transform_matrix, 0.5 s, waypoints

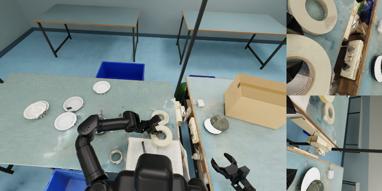R 263 -444 141, 90 35 -27, 37 -93 1, 94. L 456 -72 73, 32 -62 -72, -91 -41 -5, 50. Camera -65 49 1087, 65 2 -76, 6 -100 3
right matrix: 0.244 0.368 0.897 0.263 0.109 -0.930 0.352 -0.444 0.964 0.012 -0.267 0.141; gripper: 0.094
left matrix: 0.260 -0.911 0.319 0.456 -0.668 -0.408 -0.622 -0.072 0.697 -0.051 -0.715 0.073; gripper: 0.050

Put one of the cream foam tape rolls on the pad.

left matrix: 0.126 -0.986 0.113 0.335 -0.734 -0.169 -0.658 -0.113 0.667 0.000 -0.745 0.047; gripper: 0.029
